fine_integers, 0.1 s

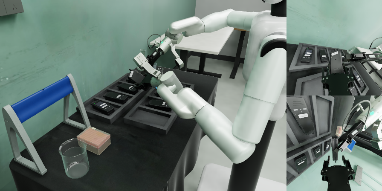R 534 25 213, 31 79 -52, -19 59 78, 53. L 517 76 179, 81 -48 -33, -28 -82 50, 54. Camera 46 928 650, 41 -76 -50, -88 -47 0
53432,2482,21296,-416,24634,12758,5265,51743,7607,17944,21631,298,13105,5367

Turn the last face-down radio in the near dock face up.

53729,3088,21016,-647,24585,12857,5214,52348,7705,18081,21358,315,13083,4060
